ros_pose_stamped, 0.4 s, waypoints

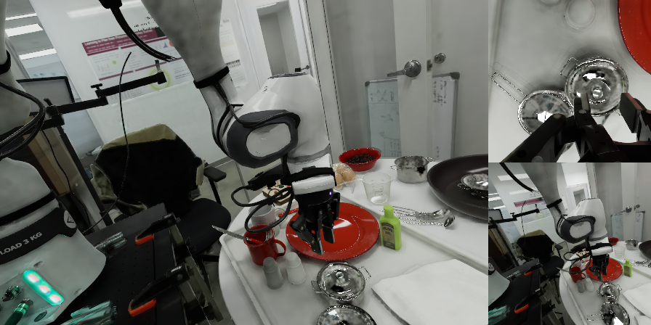R 474 -134 140, -1 -1 -100, 97 25 -1, 37. Camera 246 -479 507, 29 89 -34, 88 -39 -28
pose: {position: {x: 0.4742, y: -0.1340, z: 0.1402}, orientation: {x: -0.612, y: -0.791, z: 0.008, w: 0.001}}
gripper: {position: 0.0367}

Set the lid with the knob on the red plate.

pose: {position: {x: 0.4834, y: -0.1522, z: 0.0688}, orientation: {x: -0.652, y: -0.758, z: -0.003, w: 0.002}}
gripper: {position: 0.0376}
